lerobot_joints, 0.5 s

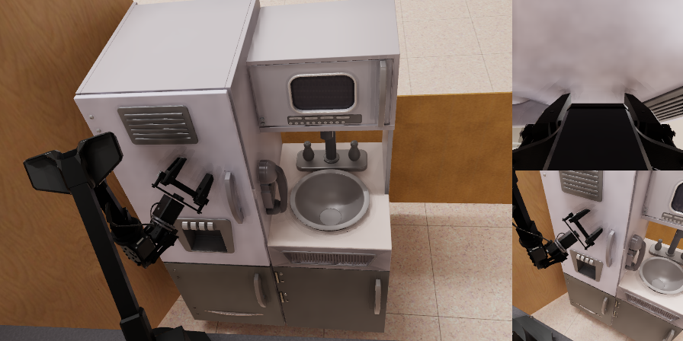R joints 27 40 45 -123 112 53, 326 25 320, 80 -46 40, -2 64 77, 52. Camera -201 -250 891, 67 21 -72, 14 -98 -15
{"j1.pos": 27.1, "j2.pos": 39.9, "j3.pos": 45.3, "j4.pos": -122.5, "j5.pos": 111.8, "j6.pos": 53.5, "grip.pos": 94}

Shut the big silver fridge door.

{"j1.pos": 30.8, "j2.pos": 37.4, "j3.pos": 51.0, "j4.pos": -117.2, "j5.pos": 113.8, "j6.pos": 57.4, "grip.pos": 93}
